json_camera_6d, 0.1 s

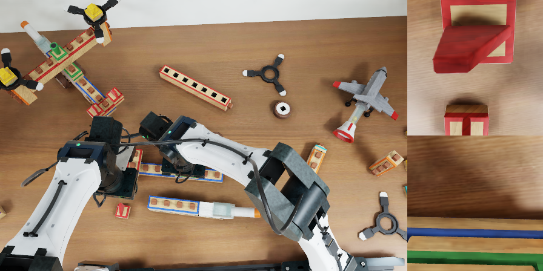R -44 90 881, 0 36 93, 99 10 -3, 63. L -194 128 813, 1 37 93, 99 11 -6, 55. Camera 893, -1 -36 -93
{"right": {"position": [-0.044, 0.090, 0.881], "rotation": [0.100, -0.930, 0.355, 0.995, 0.095, -0.032], "gripper": 0.063}, "left": {"position": [-0.194, 0.128, 0.813], "rotation": [0.119, -0.922, 0.369, 0.993, 0.105, -0.056], "gripper": 0.055}}

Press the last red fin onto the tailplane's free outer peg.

{"right": {"position": [-0.037, 0.101, 0.895], "rotation": [0.101, -0.918, 0.383, 0.994, 0.077, -0.076], "gripper": 0.022}, "left": {"position": [-0.194, 0.126, 0.812], "rotation": [0.110, -0.923, 0.368, 0.994, 0.096, -0.054], "gripper": 0.056}}
